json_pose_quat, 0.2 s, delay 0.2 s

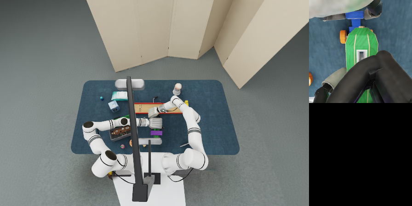R 357 -25 58, -53 -20 -82, 2 97 -25, 35, tips -18 94 121, -34 128 145, -32 80 87, -42 81 67, -56 83 55. L 270 -30 131, -6 -1 -100, -5 -100 2, 43, tips -3 91 124, 13 133 146, 18 80 84, 35 78 77, 50 82 63. Camera -43 -29 1260, 43 1 -90, -2 -100 -2
{"right": {"position": [0.357, -0.025, 0.058], "rotation": [0.271, -0.047, -0.954, 0.120], "gripper": 0.035, "thumb": [-0.018, 0.094, 0.121], "index": [-0.034, 0.128, 0.145], "middle": [-0.032, 0.080, 0.087], "ring": [-0.042, 0.081, 0.067], "little": [-0.056, 0.083, 0.055]}, "left": {"position": [0.270, -0.030, 0.131], "rotation": [0.007, 0.999, -0.024, -0.028], "gripper": 0.043, "thumb": [-0.003, 0.091, 0.124], "index": [0.013, 0.133, 0.146], "middle": [0.018, 0.080, 0.084], "ring": [0.035, 0.078, 0.077], "little": [0.050, 0.082, 0.063]}}

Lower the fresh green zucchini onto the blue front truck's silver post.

{"right": {"gripper": 0.018}, "left": {"position": [0.277, -0.022, 0.116], "rotation": [0.011, 0.999, -0.017, -0.034], "gripper": 0.025, "thumb": [-0.003, 0.091, 0.125]}}
